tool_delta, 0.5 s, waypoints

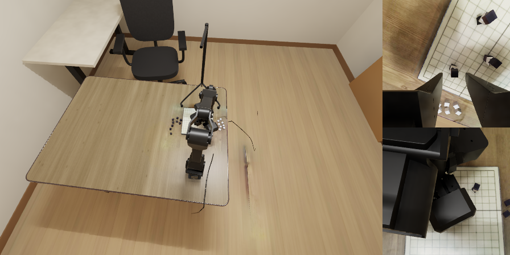R 79 801 465, 0 100 0, -39 0 92, 31. Camera 865, 0 88 48, 100 0 0

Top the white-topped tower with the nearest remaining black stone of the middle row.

R499508484499500508499
